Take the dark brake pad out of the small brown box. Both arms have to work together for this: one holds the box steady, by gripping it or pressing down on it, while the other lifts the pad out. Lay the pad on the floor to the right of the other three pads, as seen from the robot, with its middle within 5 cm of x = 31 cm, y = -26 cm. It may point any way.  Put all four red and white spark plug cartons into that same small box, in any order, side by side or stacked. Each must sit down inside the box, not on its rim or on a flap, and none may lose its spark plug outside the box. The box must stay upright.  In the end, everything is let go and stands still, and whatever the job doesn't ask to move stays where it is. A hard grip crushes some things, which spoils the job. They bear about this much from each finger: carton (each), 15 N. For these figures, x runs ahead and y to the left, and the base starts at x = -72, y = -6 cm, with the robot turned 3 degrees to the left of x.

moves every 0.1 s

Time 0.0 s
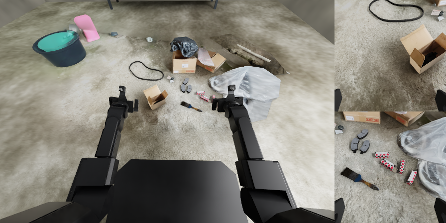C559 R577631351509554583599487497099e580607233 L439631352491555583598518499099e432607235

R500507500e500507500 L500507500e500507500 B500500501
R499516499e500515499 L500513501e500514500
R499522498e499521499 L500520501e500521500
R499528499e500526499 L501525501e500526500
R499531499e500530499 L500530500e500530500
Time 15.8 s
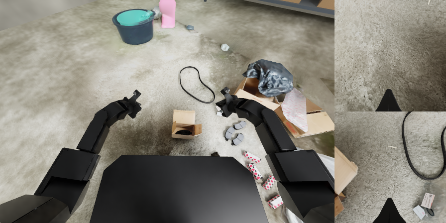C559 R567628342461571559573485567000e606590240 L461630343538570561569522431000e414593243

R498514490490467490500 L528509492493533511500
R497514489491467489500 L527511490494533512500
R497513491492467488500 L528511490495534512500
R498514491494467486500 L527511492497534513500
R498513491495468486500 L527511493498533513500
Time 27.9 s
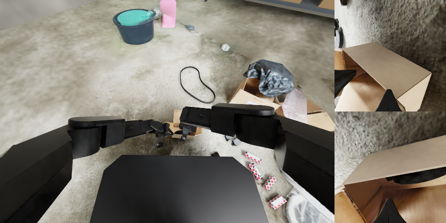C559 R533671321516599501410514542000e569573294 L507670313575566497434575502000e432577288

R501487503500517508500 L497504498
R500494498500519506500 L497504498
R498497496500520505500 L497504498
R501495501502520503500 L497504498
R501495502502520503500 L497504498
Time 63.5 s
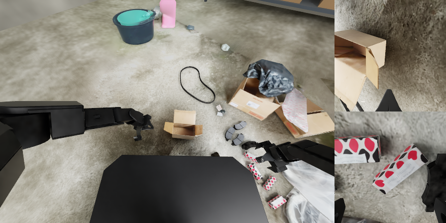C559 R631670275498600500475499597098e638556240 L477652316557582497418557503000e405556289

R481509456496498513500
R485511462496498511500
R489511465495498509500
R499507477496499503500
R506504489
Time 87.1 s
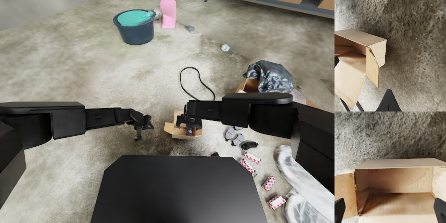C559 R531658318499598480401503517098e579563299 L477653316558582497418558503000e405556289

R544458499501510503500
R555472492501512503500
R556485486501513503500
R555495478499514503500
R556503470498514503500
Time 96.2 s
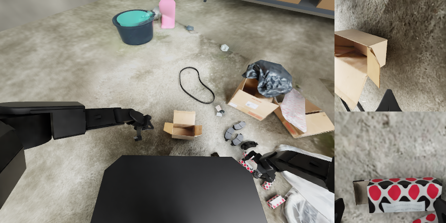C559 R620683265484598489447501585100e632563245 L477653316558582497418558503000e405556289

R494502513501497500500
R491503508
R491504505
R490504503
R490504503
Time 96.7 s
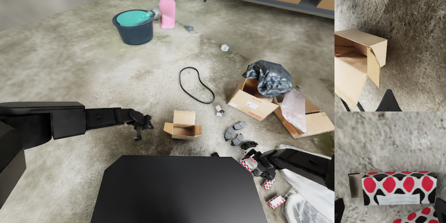C559 R620683267485598490446501584100e632563246 L477653316558582497418558503000e405556289

R490504503
R492503504
R496502503
hold
hold
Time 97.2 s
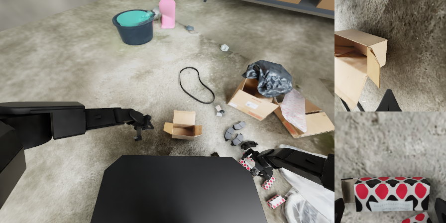C559 R618683268484598490445500583100e631564247 L477653316558582497418558503000e405556289

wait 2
R499502501
R497504502
R498506501
R498508501
R501506500
R501506500
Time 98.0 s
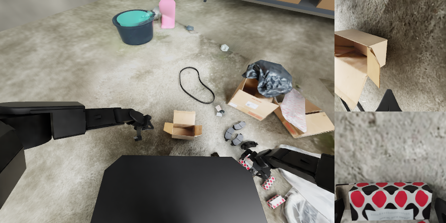C559 R617686268484598489445501583100e629567247 L477653316558582497418558503000e405556289

R501506501
R501505500
R500503500
hold
hold
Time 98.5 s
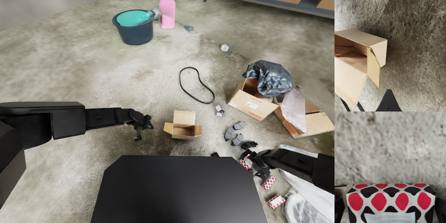C559 R618687268484598489445501584100e628568248 L477653316558582497418558503000e405556289

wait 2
R500501500501499500495
R500501500500499500495
R500501499500500500495
R500501500500500500495
R500500500500500500495
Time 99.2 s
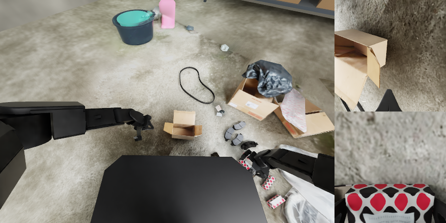C559 R617688268484598489444500583091e628568248 L477653316558582497418558503000e405556289

R500500501500500500495
R500500500500500500495
R500500501501500500495
R500500500500500500495
R500500499500500500495
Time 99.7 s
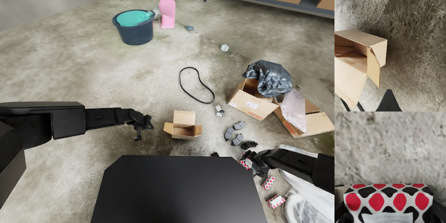C559 R618688268484598490444500583082e628568248 L477653316558582497418558503000e405556289

R500500500500500500495
R500500500500500500495
hold
R501501500500500500509
hold
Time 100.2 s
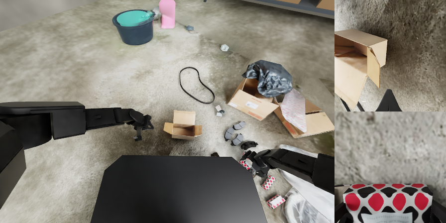C559 R618688268484598490444500583081e628567248 L477653316558582497418558503000e405556289

hold
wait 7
R500494500
R500488500
R497475500
R500465502
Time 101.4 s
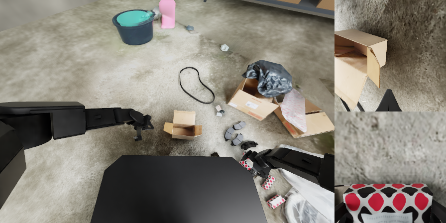C559 R617682267486598488444502583081e631564247 L477653316558582497418558503000e405556289

R491454517501497501500
R478448530501493502500
R459452548504489505500
R453459551504487504500
R451470546502486503500
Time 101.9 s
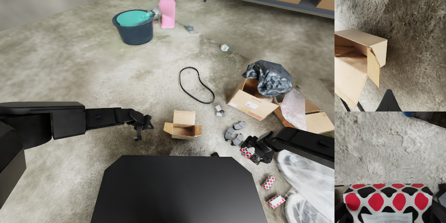C559 R609661284489599487434502575081e635553253 L477653316558582497418558503000e405556289

R446476544501485503500
R436481543501484504500
R434482542501484504500
R437484537500484502500
R436487534500484502500
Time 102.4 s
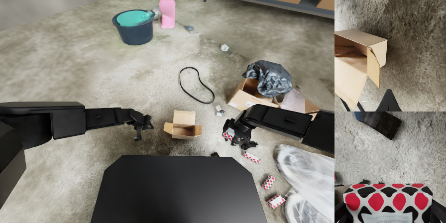C559 R583651304491598484417501556081e624555272 L477653316558582497418558503000e405556289

R432490530501483502500
R433494526501484501500
R434498520499485501500
R437502520500485500500
R438506516500486499500
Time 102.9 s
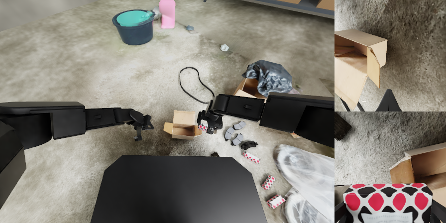C559 R550649316493598482405499531081e602558291 L477653316558582497418558503000e405556289

R437509512500486499500
R444520509500488499500
R454528506500491499500
R474535504500495498500
R486539501500497497500
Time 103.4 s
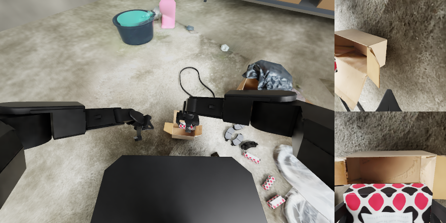C559 R525658322495598483401497512081e577562300 L477653316558582497418558502000e405556289

R499529495498500497500
R503514494498501497500
R503504498
R501502500
R501502499
R501502500
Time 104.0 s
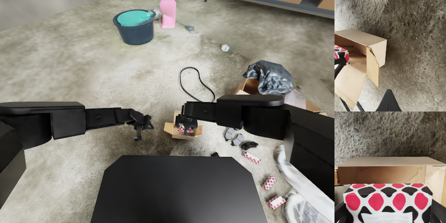C559 R525664320498598481401500512081e572566299 L477653316558582497418558503000e405556289

hold
hold
hold
R498500499
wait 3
R495511498
R491521496
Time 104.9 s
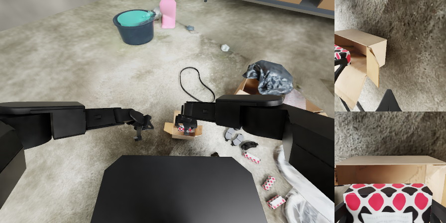C559 R524665321497598482401500512081e570566299 L477653316558582497418558503000e405556289

R494528495
R501532492
R509531496
R511527500
R508519500
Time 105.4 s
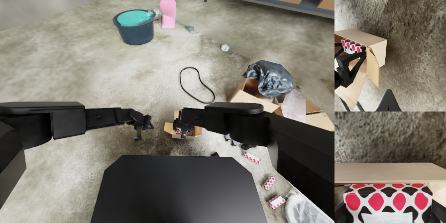C559 R522677320497598482401499512081e561572296 L477653316558582497418558503000e405556289

R506516497
R504515496
R504515495
R504513494
R504511494
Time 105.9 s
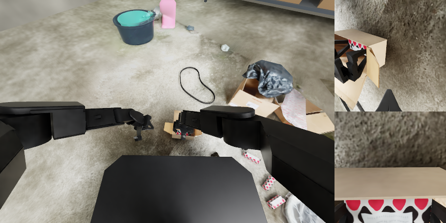C559 R522682319497598482401500513081e556574294 L477653316558582497418558503000e405556289

R505511494
R504511494
R503511493
R503508494
R503505496
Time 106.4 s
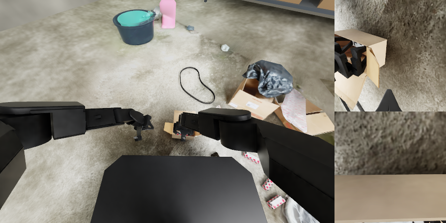C559 R523685318498598481401500513081e554576292 L477653316558582497418558503000e405556289

R503503497
R503503497
R502503497
R502503497
R502503497
R502503498
R502502499
R502501500
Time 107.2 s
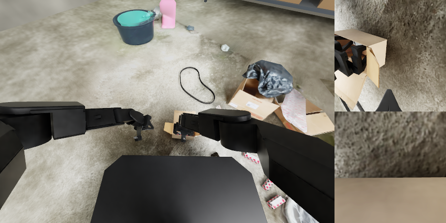C559 R523685317498598481401500513081e554576292 L477653316558582497418558503000e405556289

R502501500
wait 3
R501501500500499500514
R500501500500499500512
R500501500500500500507
hold
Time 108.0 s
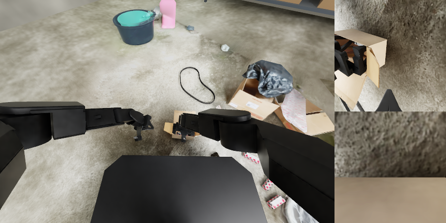C559 R523685317498598481401500512092e554576292 L477653316558582497418558503000e405556289

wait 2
R500495502
R499490504
R495480508
R497472514
R499459518504499502500
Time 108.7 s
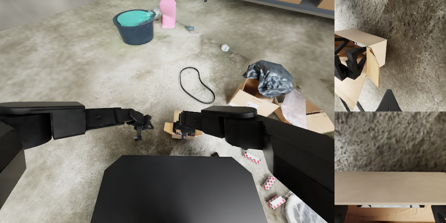C559 R525679318501598482401504512092e560573294 L477653316558582497418558503000e405556289

R499451515507499502500
R503445506506502505507
R508442501505506505507
R521449497504511504500
R527455495503514505500
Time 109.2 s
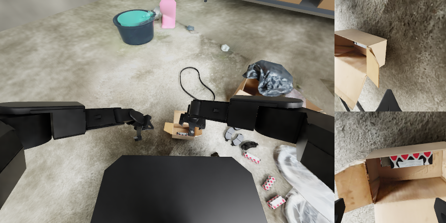C559 R536656320501600490404504527098e584565296 L477653316558582497418558503000e405556289

R528470493503515504500
R528483491502515503500
R516494487500510503500
R519495490501511503500
R525492493502515502500
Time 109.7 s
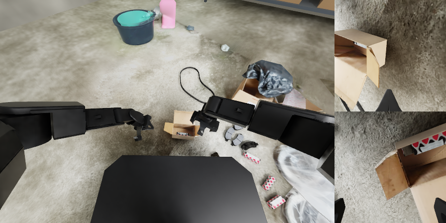C559 R550651317499600494413502550098e601567285 L477653316558582497418558502000e405556289

R524493493501512501500
R524496491501512501500e524503478
R524494492503514502500
R522494494502511501500
R526497490501512500500
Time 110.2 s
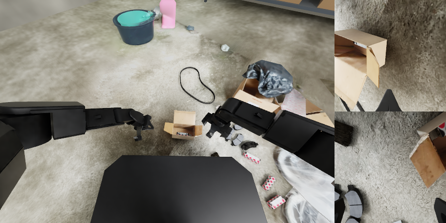C559 R564650312500600496427502568098e611571273 L477653316558582497418558503000e405556289

R524495491503515501500
R519495492502511502500
R523498489501512501500e516502475
R526496490502515500500e515504470
R524496495503511499500
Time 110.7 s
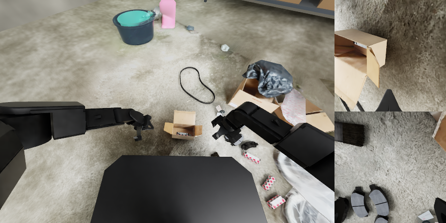C559 R575651305500600498445502583098e617575259 L477653316558582497418558503000e405556289

R524499489502512499500
R524498489503515500500
R516498490502512502500e509502476
R518499488501511500500e509500477
R531498491502514497500
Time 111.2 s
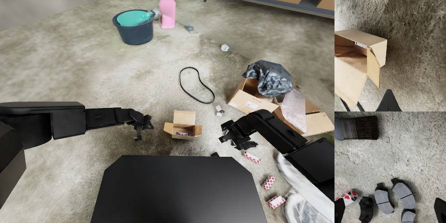C559 R586652299502600500464501593099e620578245 L477653316558582497418558502000e405556289

R524499490501512499500
R520502483500512500500
R525500486502516499500
R518500490502513500500e507497479
R512503486501512501500e508495482
